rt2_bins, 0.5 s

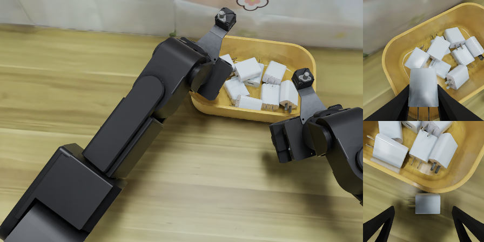R 432 -204 61, 36 15 -92, 39 -92 0, 84. L 525 -40 98, 45 -31 -84, -54 -84 2, 36. Camera 124 -21 763, 41 4 -91, 9 -100 0

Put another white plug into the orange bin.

0 128 129 129 128 128 128 41 125 121 128 130 128 124 202
